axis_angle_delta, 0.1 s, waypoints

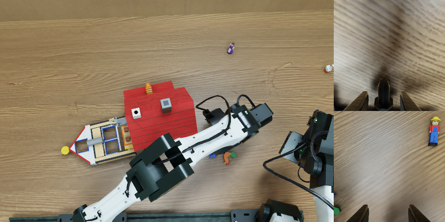R 188 -313 174, 38 -19 -90, -47 -88 -2, 34. L 238 -147 21, 5 4 -100, 45 -89 -1, 26. Camera 34 36 906, 34 -1 -94, -3 -100 0

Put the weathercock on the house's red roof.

right position: -0.1 -0.3 0.0; rotation: -0.43 0.56 -0.71 1.3; gripper: 3.3
left position: 0.5 0.3 -0.1; rotation: 0.55 -0.83 0.10 1.5; gripper: 2.6
